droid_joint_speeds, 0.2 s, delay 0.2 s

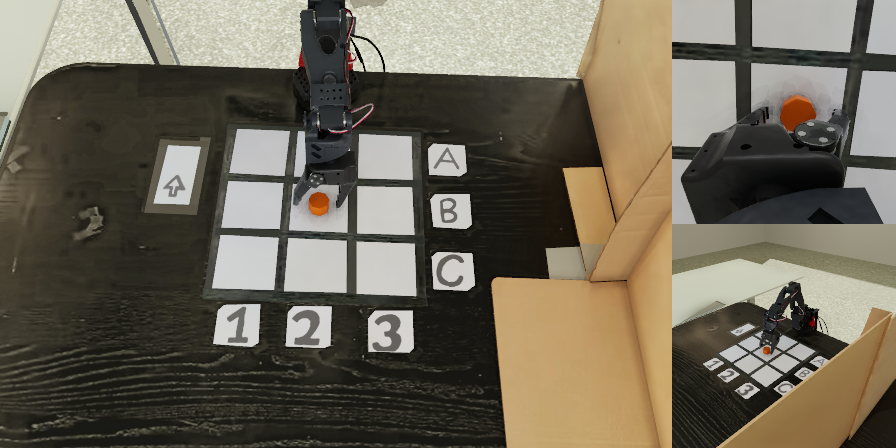R joints -9 13 19 48 -89, 226 30 19, 18 4 -98, 12 -99 -2, 54. Camera 744 71 795, -53 -3 -85, -10 99 3

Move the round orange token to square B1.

[0.09, 0.00, -0.01, 0.00, -0.02, 0.66]
